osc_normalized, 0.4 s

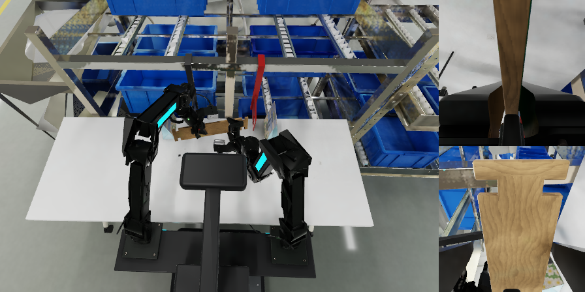R 418 -39 159, 88 44 -18, -18 -4 -98, 84. L 402 62 138, -7 -46 -89, 96 22 -19, 8. Camera -115 -28 1004, 46 3 -89, 3 -100 -1

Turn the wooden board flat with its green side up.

[-0.084, -0.048, 0.017, 0.000, 0.000, 0.000, -1.00, -0.008, -0.004, 0.009, -0.007, 0.007, -0.002, 1.00]
